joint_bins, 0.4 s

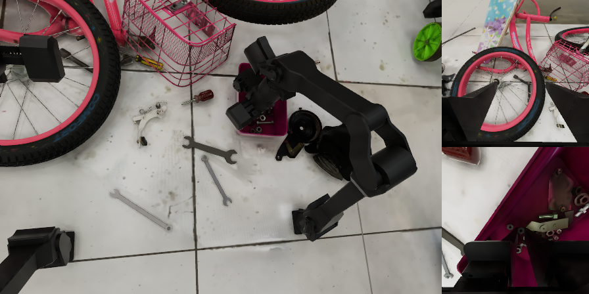R joints 22 110 76 -56 0 -11, 319 -180 29, -1 0 -100, 54 -84 -1, 8. L joints 0 69 73 -45 1 0, 346 307 272, 75 -1 -67, -1 -100 1, 86. Camera 74 75 702, 20 -22 -95, -8 -97 21

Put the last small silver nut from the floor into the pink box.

128 128 127 129 128 128 72 128 128 128 128 128 128 255
